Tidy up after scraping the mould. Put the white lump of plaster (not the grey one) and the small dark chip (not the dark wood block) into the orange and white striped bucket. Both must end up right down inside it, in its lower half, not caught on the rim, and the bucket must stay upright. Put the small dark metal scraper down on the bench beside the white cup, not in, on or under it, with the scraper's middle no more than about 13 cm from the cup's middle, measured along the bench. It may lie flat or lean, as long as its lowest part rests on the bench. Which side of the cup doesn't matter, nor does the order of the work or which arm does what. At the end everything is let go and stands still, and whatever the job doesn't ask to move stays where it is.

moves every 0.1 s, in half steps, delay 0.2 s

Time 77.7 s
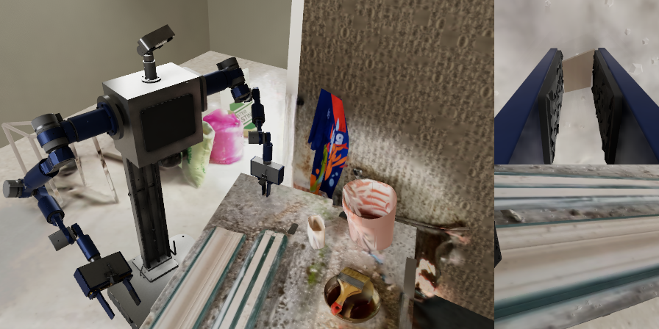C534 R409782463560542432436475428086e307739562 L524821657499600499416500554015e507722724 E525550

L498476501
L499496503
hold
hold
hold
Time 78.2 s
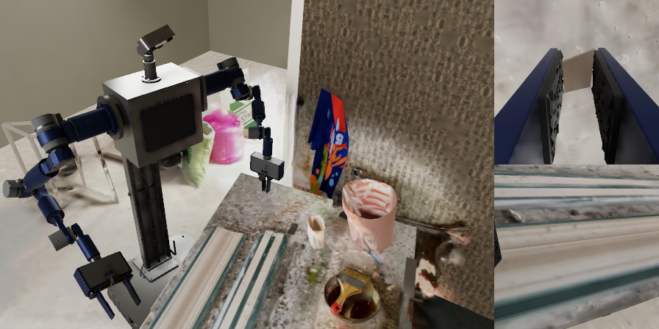C534 R409782463560542432436475428086e307739562 L524816657499600499416500554015e508720725 E525550

hold
L508474494499494498500
L519448487497488499500
L532440479496480500500
L544440470495472498500
L552446464492468497500
L559452461492466497500
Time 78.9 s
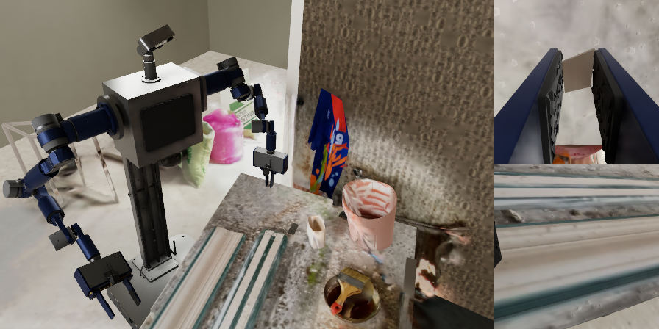C534 R409782463560542432436475428086e307739562 L528806654500600498410501543015e510720724 E525550

L560454458492464497500
L563454455492464497500
L565454454490466498500
L566454456491466495500
L566454456492466497500
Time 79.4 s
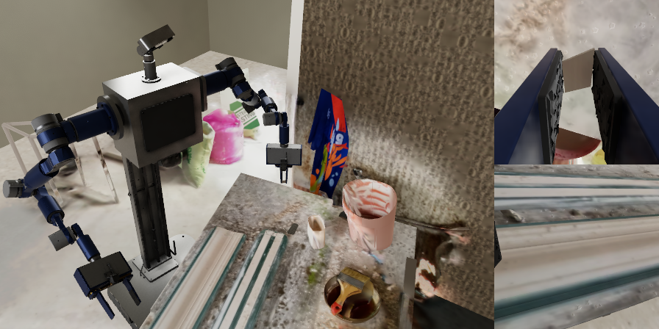C534 R409782463560542432436475428086e307739562 L545792643504600491401505511015e517725716 E525550

L566454456492466497500
L560458458492468497500
L556462462492472497500
L541472473495478498500
L541474473495478498500
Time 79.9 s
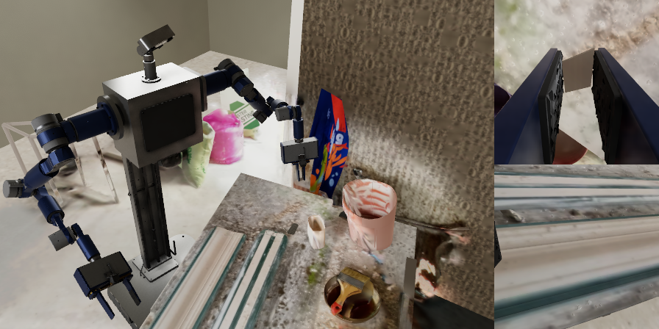C534 R409782463560542432436475428086e307739562 L562781632511599486403507478015e528729704 E525550

L548470466494472496500
L537476475495480498500
L539476474495478498500
L547474468493470499500
L533480477495482498500
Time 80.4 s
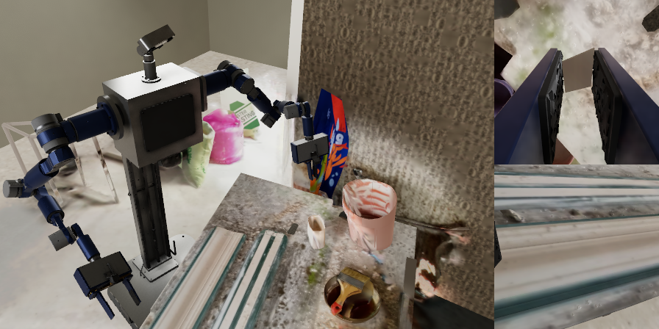C534 R409782463560542432436475428086e307739562 L573774625516598485410508456015e536729695 E525550

L535482476497482497500
L549478467495476498500
L541480473495482498500
L541484473497488497500
L551482467497488499500
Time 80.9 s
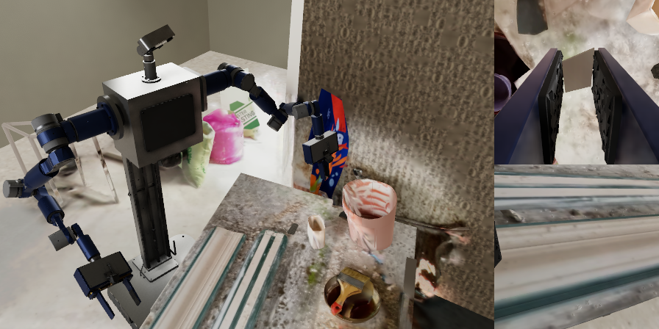C534 R409782463560542432436475428086e307739562 L584768618521597485422507438015e542727686 E525550

L556482462497488499500
L535486476497492499500
L537490475497492499500
L553494466497488499500
L558492463497486497500
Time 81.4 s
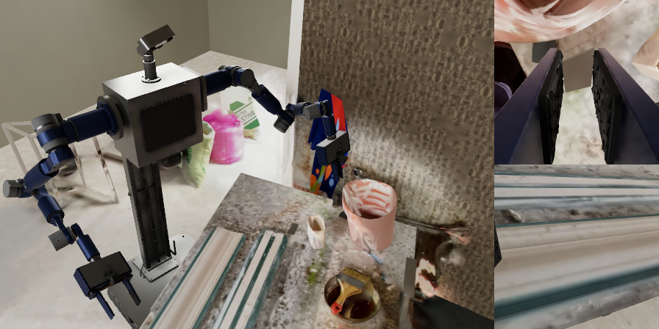C534 R409782463560542432436475428086e307739562 L596765611523596485429506430015e549724677 E525550

L535494476497492499500
L537500475497490499500
L553504466496486500500
L558502464495484498500
L535500476497490499500
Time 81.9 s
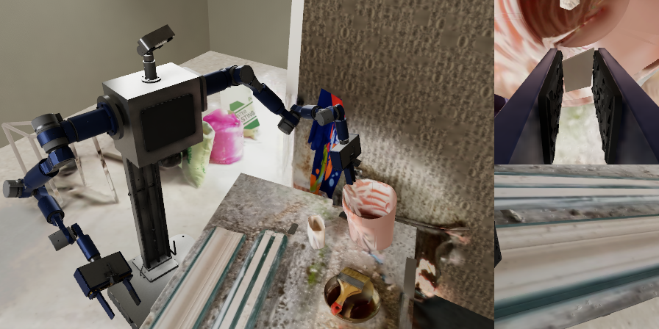C534 R409782463560542432436475428086e307739562 L609765604525596486437505422015e553721668 E525550

L529520481500496500500
L538540477499496498500
L541546473497494499500
L522528486
L515532489
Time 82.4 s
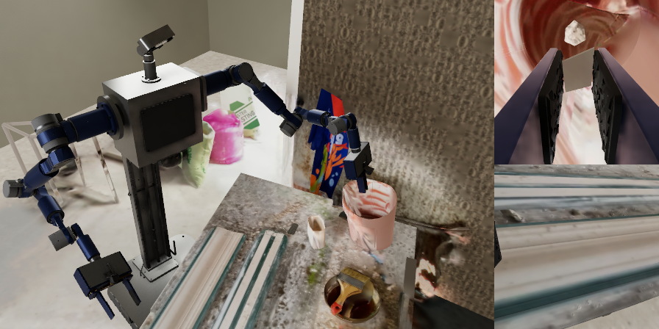C534 R409782463560542432436475428086e307739562 L620771597527595486444504417015e555719659 E525550

L517556490
L517564490
L512540493
L512540493
L517558490
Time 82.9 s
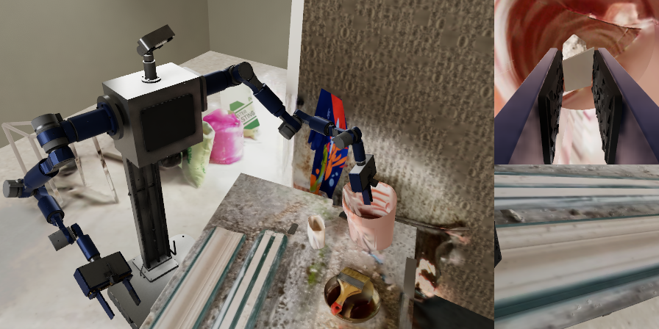C534 R408782463560542432436475428086e307739562 L625783594527595486445503416015e554720654 E525550

L517562488
L509538492
L510532493
L512540493
L510536493
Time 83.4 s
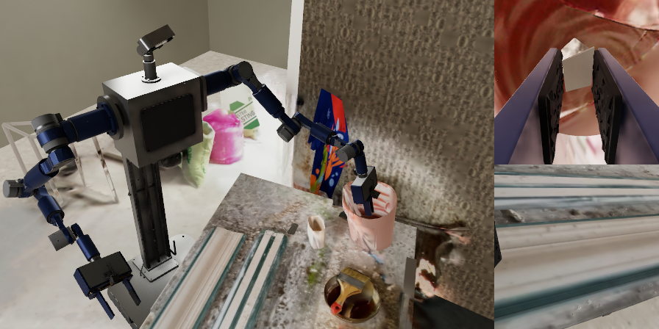C534 R408782463560542432436475428086e307739562 L629796592527595486445503416015e553720649 E525550

L508528494
L507520495
L505516496
L505514496
L503512497
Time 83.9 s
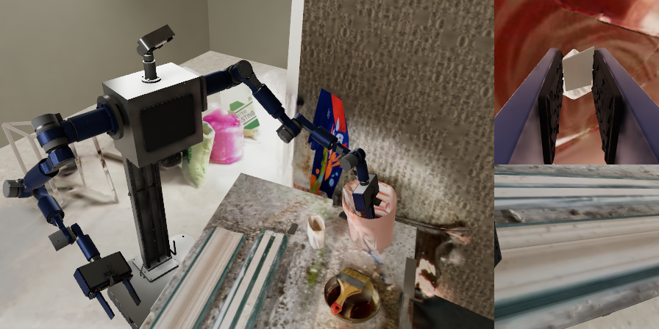C534 R409782463560542432436475428086e307739562 L631804591527595486445503416015e553719644 E525550

L503510497
L503510497
L503510497
L503510497
L503504497
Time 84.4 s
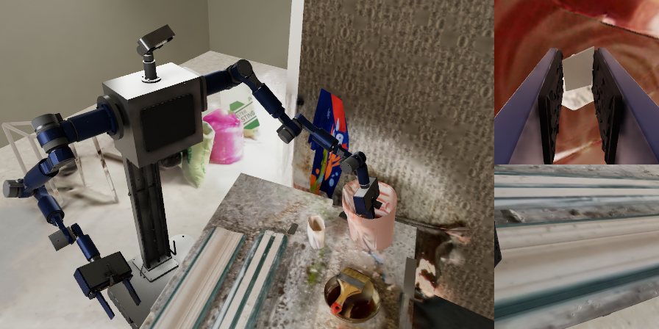C534 R409782463560542432436475428086e307739562 L632808591527595486445504416015e553717641 E525550

L501500497500500500516
L500500500500500500516
L500500500500500500505
hold
hold
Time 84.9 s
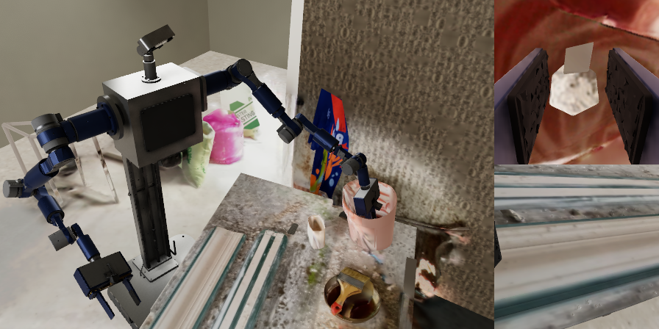C534 R409782463560542432436475428086e307739562 L632809590527595486445503416031e553716639 E525550

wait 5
L493476503
L485452506
L479434511
L477418517
L473414518
